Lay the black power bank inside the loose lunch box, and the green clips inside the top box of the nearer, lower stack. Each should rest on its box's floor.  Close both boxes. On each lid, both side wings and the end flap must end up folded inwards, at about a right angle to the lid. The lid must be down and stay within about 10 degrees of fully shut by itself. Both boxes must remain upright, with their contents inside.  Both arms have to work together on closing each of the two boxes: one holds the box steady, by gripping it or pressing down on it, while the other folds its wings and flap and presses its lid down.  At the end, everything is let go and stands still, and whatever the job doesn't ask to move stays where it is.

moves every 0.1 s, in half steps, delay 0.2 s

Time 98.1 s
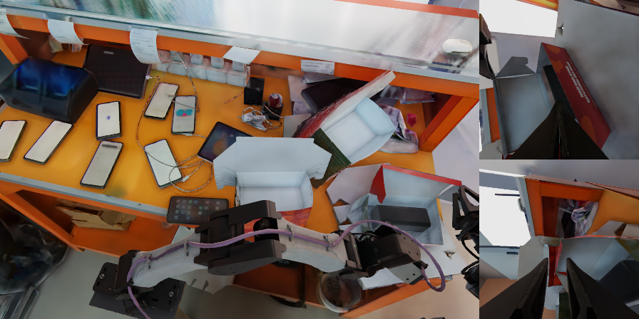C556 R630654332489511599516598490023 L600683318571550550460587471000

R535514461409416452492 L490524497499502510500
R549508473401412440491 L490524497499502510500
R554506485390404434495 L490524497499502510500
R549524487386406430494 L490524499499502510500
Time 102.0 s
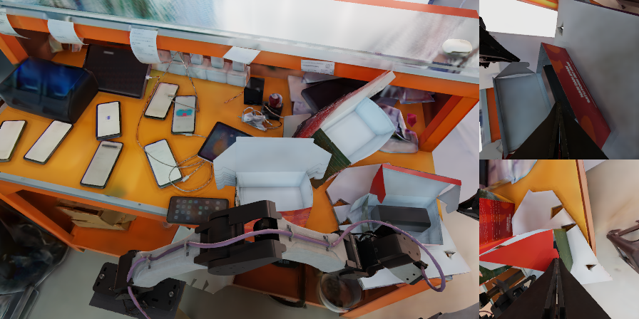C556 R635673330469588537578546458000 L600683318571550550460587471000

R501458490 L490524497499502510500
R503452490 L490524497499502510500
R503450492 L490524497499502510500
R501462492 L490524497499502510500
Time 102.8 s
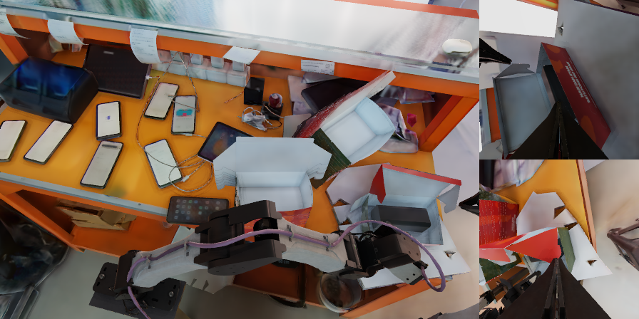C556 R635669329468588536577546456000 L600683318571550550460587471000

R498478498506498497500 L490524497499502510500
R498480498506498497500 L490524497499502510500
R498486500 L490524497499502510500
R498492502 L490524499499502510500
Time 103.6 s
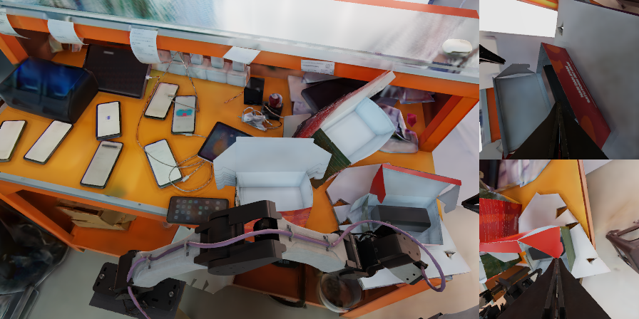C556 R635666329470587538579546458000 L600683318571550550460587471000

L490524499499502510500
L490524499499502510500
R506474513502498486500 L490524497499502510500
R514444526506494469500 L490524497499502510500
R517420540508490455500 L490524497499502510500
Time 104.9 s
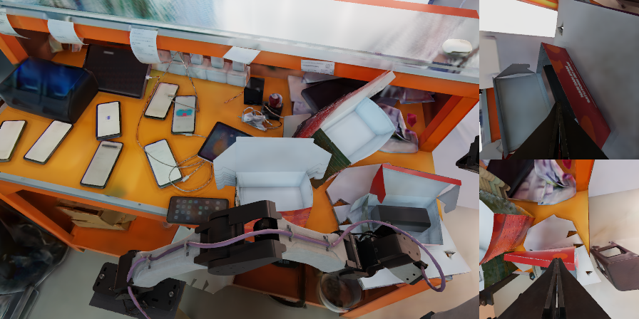C556 R627651349483591538591530470000 L600683318571550550460587471000

R467558506485510524500 L490524497499502510500
R481550466490508513500 L490524499499502510500
R488540443493506507500 L490524497499502510500
R495518430 L490524497499502510500
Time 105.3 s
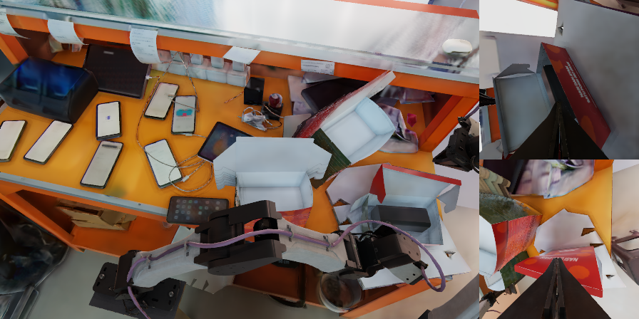C556 R620659352469591529584540464000 L600683318571550550460587471000

R500502427506504497500 L490524497499502510500
R499514419507500495500 L490524499499502510500
R496534412505496495500 L490524497499502510500
R497554416502494498500 L490524499499502510500
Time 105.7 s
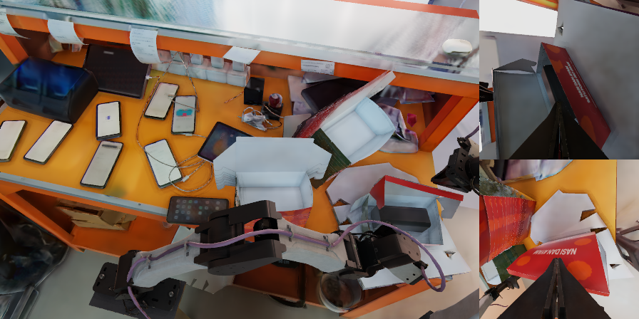C556 R619661339469590530582541461000 L600683318571550550460587471000

R499562430502494498500 L490524497499502510500
R499574450503492496500 L490524497499502510500
R501584460505492495500 L490524497499502510500
R501560478505494495500 L487512494499502510500
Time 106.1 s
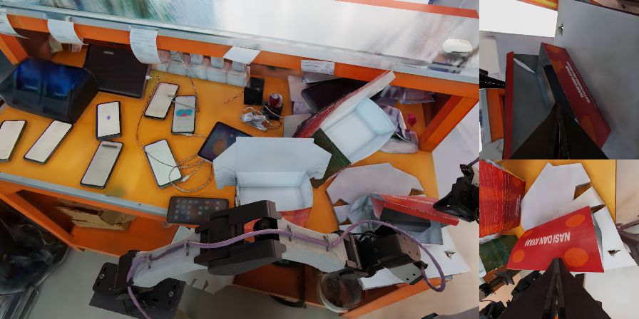C556 R618670325467590528582542461000 L600683318571550550460587471000

R507532495507496493500 L482500488499502510500
R509524505507496493500 L470494474499502510500
R504536497505498495500 L458488457499502510500
R499548492 L455488453499502510500
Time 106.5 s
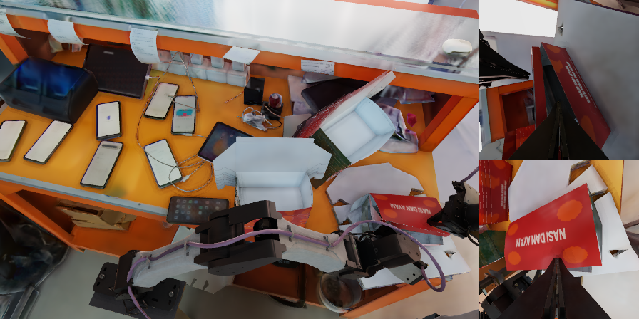C556 R618677323468590529584541464000 L599683318571549550460587471000

R499552492 L464486454499502510500
R502538498 L480484468499502506500
R504528499 L508440487498500488500
R502522498 L528412500499498474500
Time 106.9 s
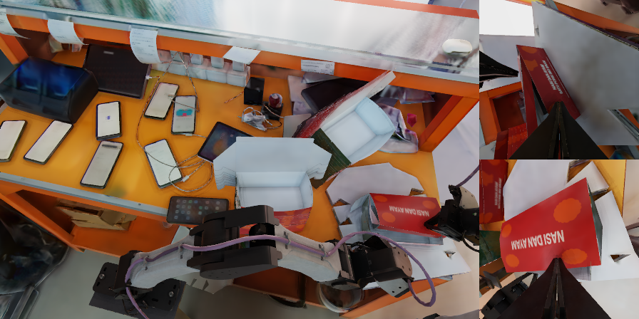C556 R618682322469590530584541465000 L589693311563561548445579471000

R499522494 L533406502500498472500
R497522492 L535404503500498470500
R497522490 L535404503500498470500
R497518492 L535406503500498470500
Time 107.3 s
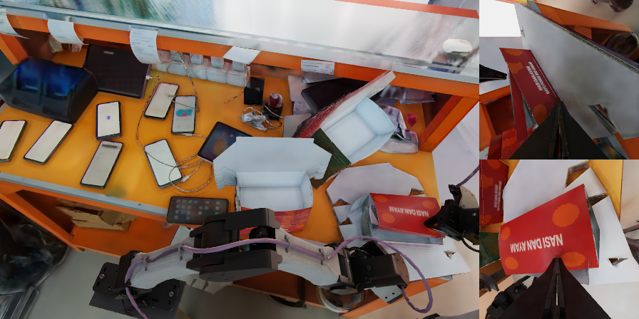C556 R618682323470590531585540465000 L589694310562562548444578471000

R497512494 L533410502500498472500
R497512494 L529420502501498476500
R499510494 L521444503500498484500
R499508494 L508478503501498492500
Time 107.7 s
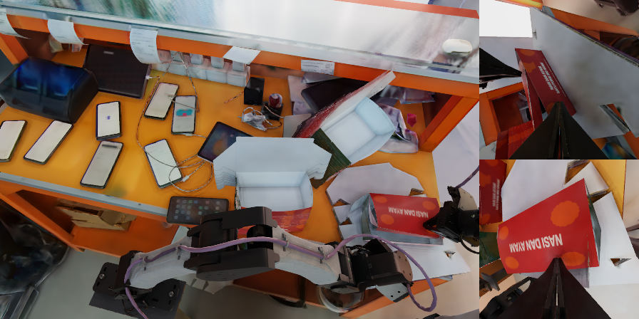C556 R618683322468590531584542465000 L592685310567556548452583471000

R499508494 L498506502
R499508494 L492518501
R499508496 L492520501501500506500
R499508496 L492520501501500506500
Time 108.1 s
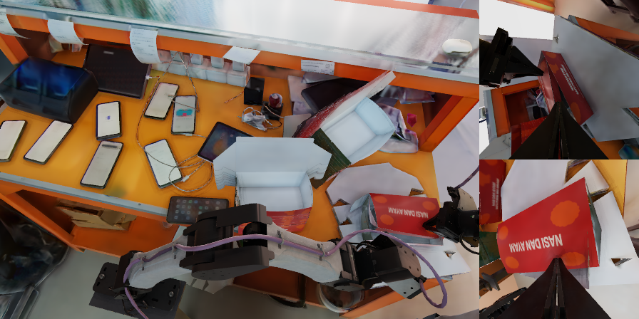C556 R618683322468590531584542465000 L594680310570552548457585471000

R499508494 L492520501501500506500
R499508496 L492520501501500506500
R499508494 L494518499501500506500
R499508494 L496516499
R499508496 L496514501
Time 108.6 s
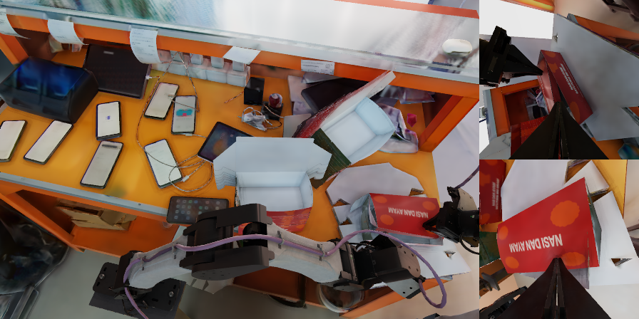C556 R618683322468590531584542465000 L594680310570553548456585471000

R499508496 L496514501
R499508496 L496514501
R499508494 L498512500
R499508494 L498512500
R499508496 L498510500
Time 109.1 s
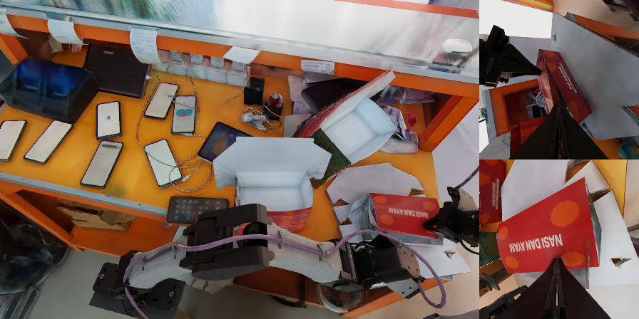C556 R618683322468590531584542465000 L593681311569553549456585471000

R499508494 L500508500
R499508494 L500508500
R501478494 L487474494
R503448492 L474436487
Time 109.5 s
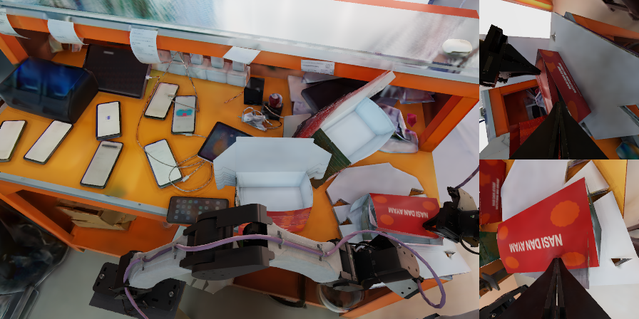C556 R618683322468590531584542465000 L593681311569553549455584471000

R497424490496498497500 L436402490500496498500
R490406489497496494500 L408362490501490490500
R462410485496492486514 L388336493501486480500
R437418480495488480513 L382338495501482476500
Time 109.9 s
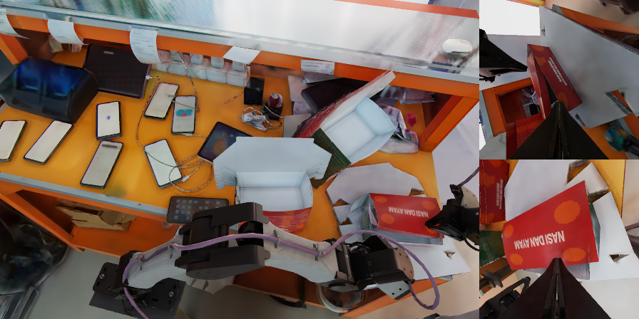C556 R618678322468590529584542464000 L584679310564558550449581471000

R406434478491482477523 L373366503501480480500
R398446475488484473513 L366392510502480484500
R395460472486488472520 L359414517500478486500
R399468469486492470513 L356424521500478486500
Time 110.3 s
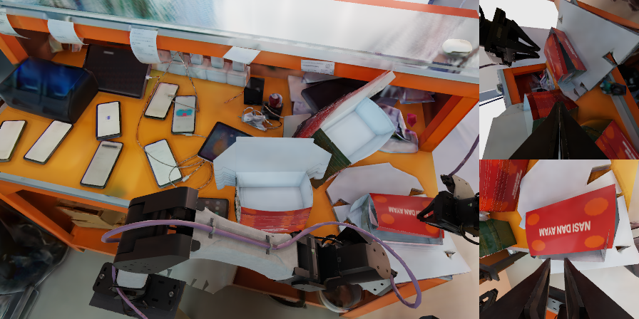C556 R604668321473593524592532476025 L564660310565552556458585469000

R409480470488496469519 L352436528502478484500
R420490472490498471513 L349450530502478484500
R430506475492502473514 L345464535502478484500
R437516478496504472508 L347470536502478484500
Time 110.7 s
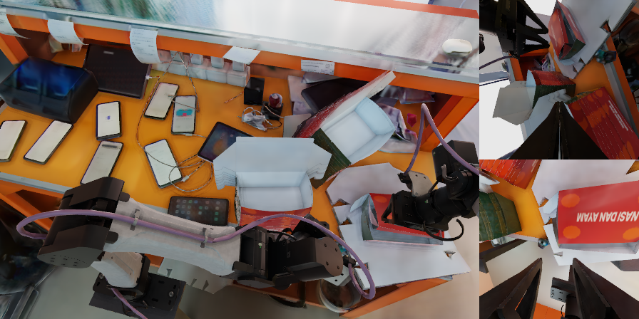C556 R585666318482597515597520488050 L540652313561549563464587467000

R441530482499504474512 L346474539502478484500
R444540489501504478508 L346476541502478486500
R453544498503506479511 L344482543502478488500
R458542504506506483508 L341486547503476490500
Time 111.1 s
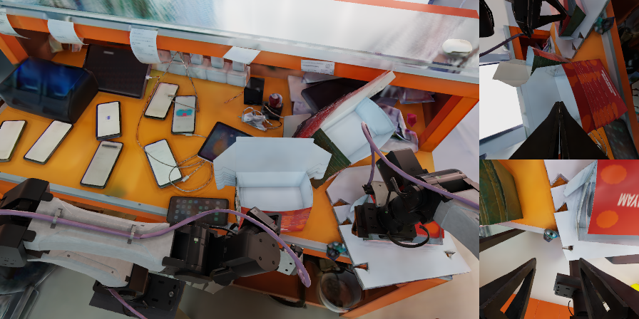C556 R572672312492599507600508495065 L516650318558544568473590465000

R471526510508506487505 L352494542501478492500
R480514515511508490500 L366498536501480496500
R492500515511508492500 L398504526502486500500
R500494514511508494500 L424508518500490502500
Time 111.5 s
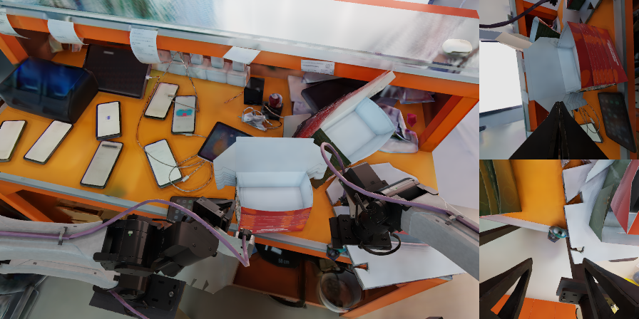C556 R565679311498600505600502497072 L493646324555538575485592464000

R504490512509506495500 L455510510501494506500
R505490509507506495500 L476506505
R505490507507504495500 L490502499
R505490507507504495500 L494498501
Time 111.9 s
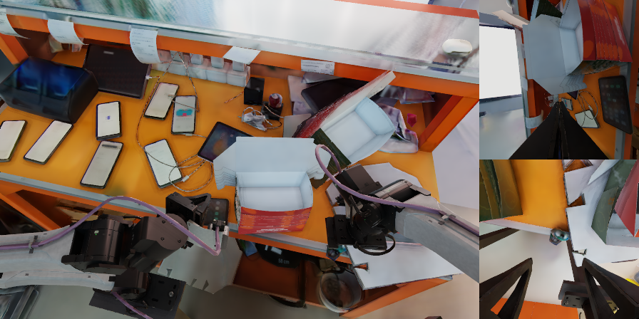C556 R564680311499600507600501495072 L484647326550539577485592463000

R503490508506504497500 L496496501
R503490506506502497500 L496494501
R501490506 L496496501
R499490504 L498496500
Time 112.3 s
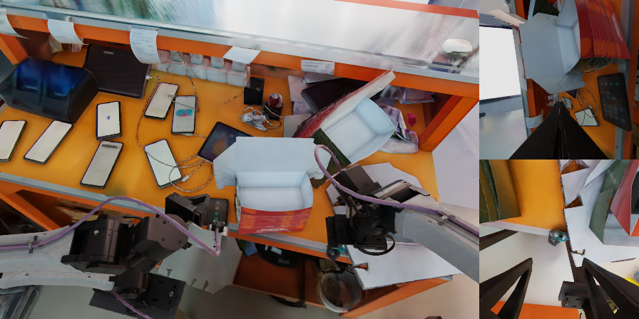C556 R565680312501600508600499493072 L483648327550539578484592464000

R499490504
R497492504
R496494503
R498496502
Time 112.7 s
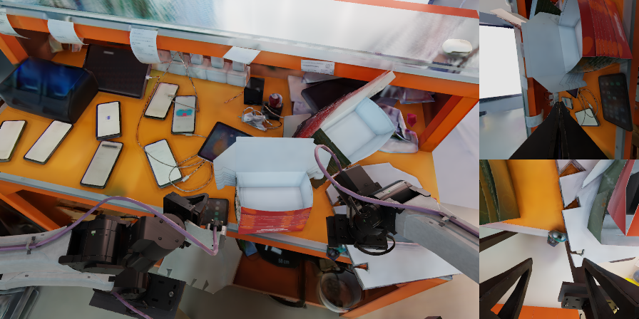C556 R565679312502600509600499493072 L483647327550538578486592464000

R498496502
hold
hold
hold
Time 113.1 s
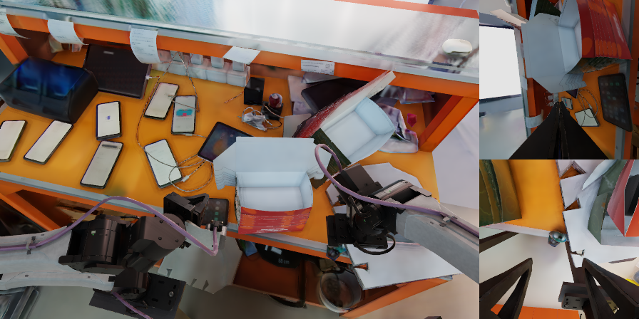C556 R565679312502599510600499493072 L483647327550539577485592464000

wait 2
R506508487496468499500
R513516476494436497500
R514518468491408495500
R515524460487394496500
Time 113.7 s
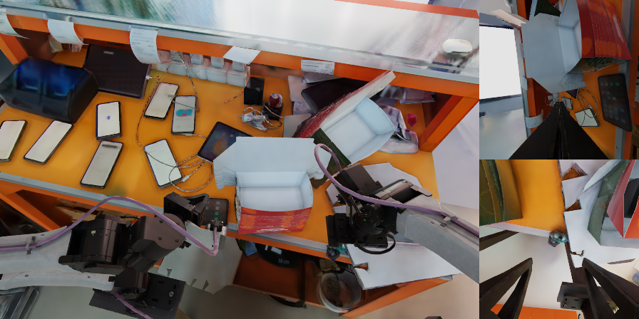C556 R565678312501599511600498504072 L483647327550539577485592464000

R510520466487386496500
R506518467487382496500
R500516472487380496500
R499516474487380496500
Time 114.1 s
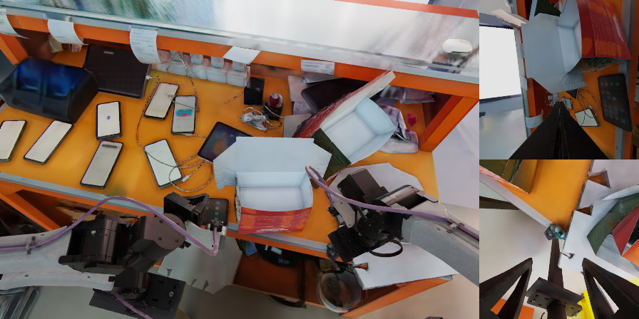C556 R567680309501600508585495552072 L483647327550539577485592464000

R495518478487380496496
R492520483487380496500
R489524491487380496500
R486528500485378496500
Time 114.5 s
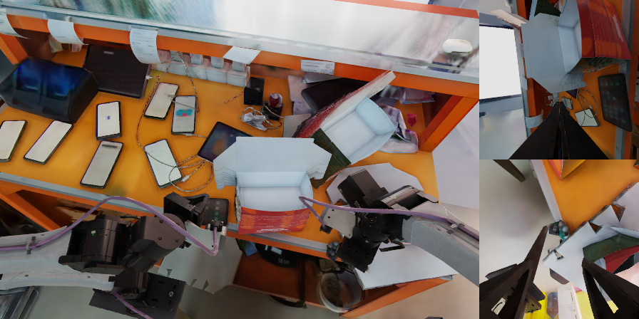C556 R567680308501600507545493589069 L483647327550539577485592464000

R483530512488380498500
R481532525490382501500
R482536529492392503500
R484540530495402505500
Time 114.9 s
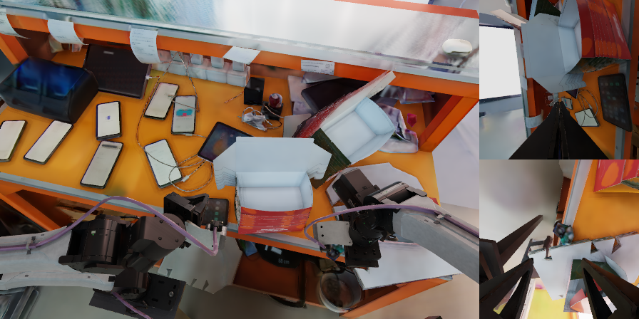C556 R566683310503600502491498600069 L483647327550539577485592464000

R485536524495422505500
R488530520495440505500
R491520511495462505500
R493516505495478505500
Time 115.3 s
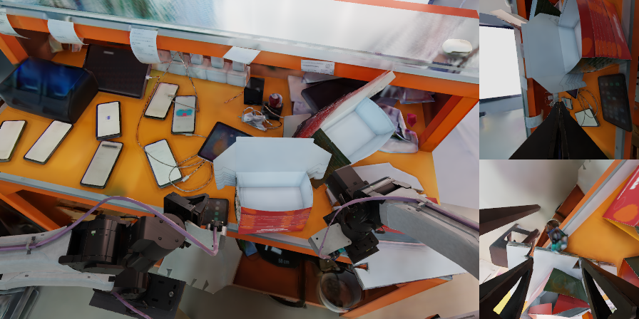C556 R564687315503600502452499588069 L483647327550539577486592464000

R496514499495488505500
R497514494493494505500
R497514492492496503500
R497514492490496503500
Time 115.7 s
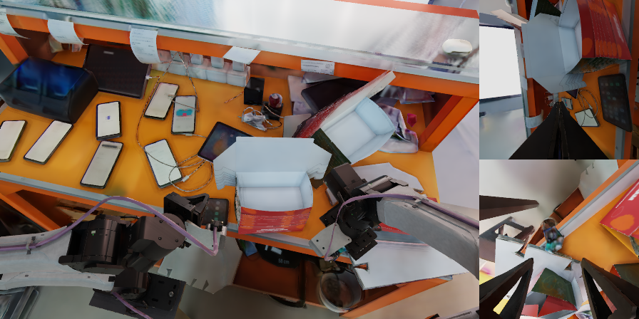C556 R564687316502600504445498583069 L483647327550538577486592464000

R497512492492498503500
R497508494494500503500
R497502496
hold
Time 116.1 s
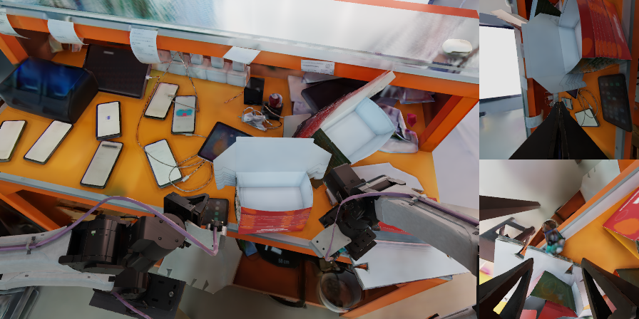C556 R563689315501600501444500583069 L483647327550538577486592464000

hold
hold
hold
R499520492500512500500
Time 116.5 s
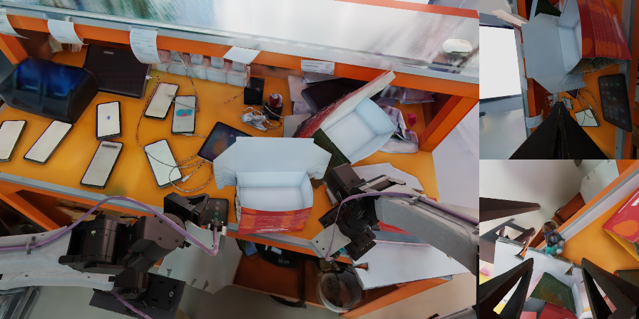C556 R563689315500600500444500583069 L483647327550538577486592464000

R496534486500522500500
R498540482500526498500
R498540484498522498494
R495534495502514500494
R496532499502508500500
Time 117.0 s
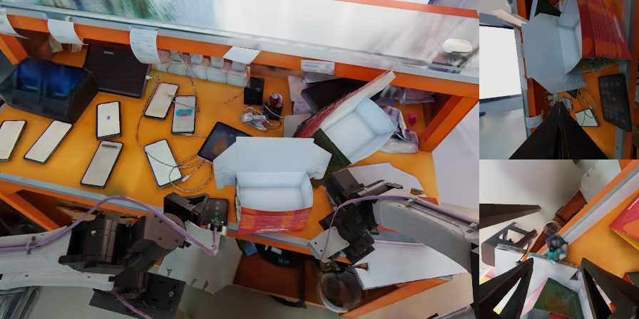C556 R563694314501600499451501587066 L483647327550538577486592464000

R497528496
R497524496
R499524494
R499524492
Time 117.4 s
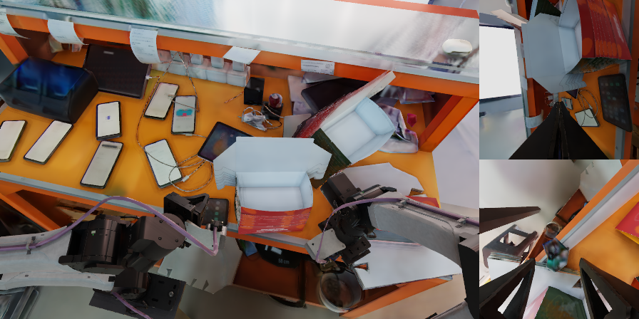C556 R563697314500600500454500589064 L483647327550538577486592464000

R499526492
R499518492
R499512494
R499508492
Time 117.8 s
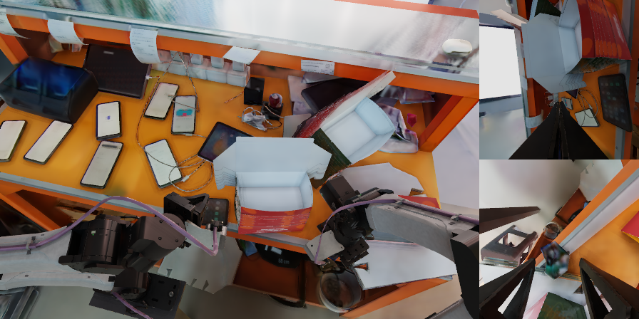C556 R563700314500600500454500589064 L483647327550538577486592464000

R501508490
R501508490
R500508488
R501504492
